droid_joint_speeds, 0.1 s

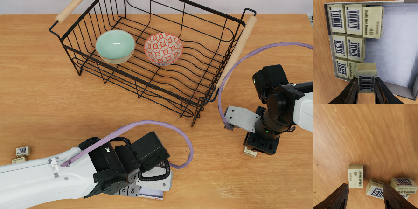R joints 10 90 54 -49 1 -57, 271 -259 50, 8 0 -100, 91 -40 7, 41. L joints -60 93 54 -37 -14 40, 198 47 51, 33 -9 -94, -93 12 -33, 19. Camera 0 -9 721, 49 0 -87, 0 -100 0

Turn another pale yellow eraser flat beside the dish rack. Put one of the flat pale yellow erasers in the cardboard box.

[0.03, 0.19, -0.01, 0.00, -0.02, 0.01, 0.56, 0.00, 0.15, 0.01, -0.02, 0.01, 0.00, 0.87]
